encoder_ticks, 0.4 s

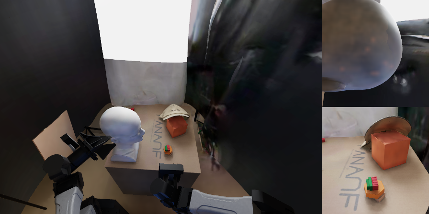R joints 72 67 22 5 66 37, 211 -69 82, 97 1 -26, 1 -100 0, 48. L joints 33 40 17 37 70 -100, 223 186 265, 79 -61 9, -10 1 99, 73. Camera -63 -22 785, 70 1 -71, 4 -100 3
2864,2808,2296,2106,2801,2474,48,2420,2503,2244,2470,2842,907,73

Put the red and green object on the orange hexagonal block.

done
